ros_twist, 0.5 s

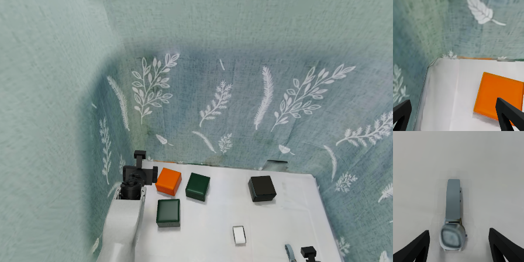R 267 -343 64, 58 -1 -81, 9 -99 7, 61. L 594 291 237, 77 8 -63, 0 -99 -12, 89. Base. Camera 158 62 977, 66 0 -75, 0 -100 0

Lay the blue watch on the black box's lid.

right_twist: {linear: {x: 0.002, y: -0.009, z: -0.049}, angular: {x: -0.02, y: 0.00, z: 0.01}}
right_gripper: {position: 0.062}
left_twist: {linear: {x: 0.000, y: 0.000, z: 0.000}, angular: {x: 0.00, y: 0.00, z: 0.00}}
left_gripper: {position: 0.089}
cmd_vel: {linear: {x: 0.000, y: 0.000}, angular: {z: 0.000}}
